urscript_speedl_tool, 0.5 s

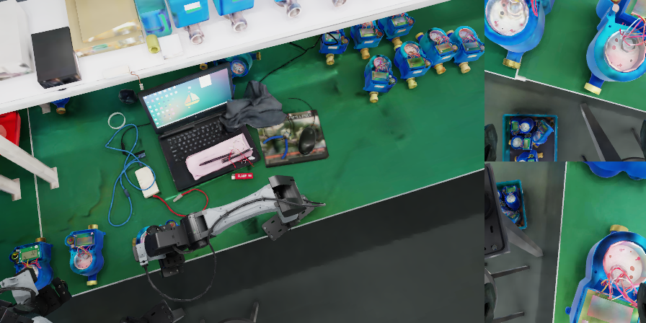R -251 1078 85, -56 80 -22, -36 0 93, 97. L -548 1048 -24, -22 93 31, 83 1 56, 98. Camera 1274, 0 94 34, 100 0 0

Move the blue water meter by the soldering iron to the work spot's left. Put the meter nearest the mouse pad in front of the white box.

speedl(in_tool([0.000, -0.002, 0.000, 0.00, 0.00, 0.00]), a=5) # right
rq_move(0) # right
speedl(in_tool([0.000, 0.000, 0.001, -0.01, -0.01, 0.00]), a=5) # left
rq_move(0) # left
